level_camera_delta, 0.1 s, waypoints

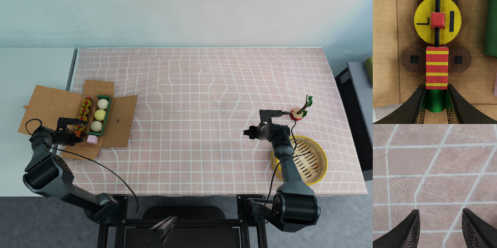R 299 910 299, 0 95 31, 100 0 0, 40. L -528 991 289, 2 98 21, 99 0 -11, 19. Camera 1016, 0 94 35, 100 0 0

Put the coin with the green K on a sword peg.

R501500500500499500499 L503501498499500500521
